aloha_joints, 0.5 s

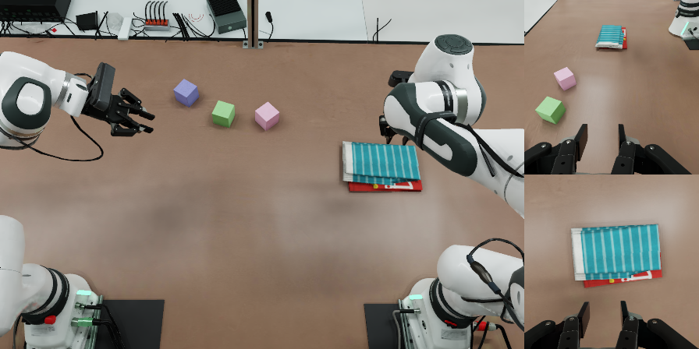R joints -17 -27 34 -143 15 119 13, 391 -394 260, 0 -3 -100, -11 -99 3, 40. L joints -82 -42 66 -150 -16 147 84, 420 279 280, 1 -76 -65, -100 -2 0, 39. Camera -147 -15 1145, 44 -1 -90, 1 -100 2
[-1.425, -0.735, 1.158, -2.623, -0.271, 2.569, 1.474, 0.44, -0.297, -0.472, 0.586, -2.496, 0.265, 2.080, 0.231, 0.45]

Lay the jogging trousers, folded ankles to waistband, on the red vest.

[-1.425, -0.735, 1.158, -2.623, -0.271, 2.569, 1.474, 0.44, -0.295, -0.479, 0.579, -2.499, 0.308, 2.081, 0.188, 0.45]
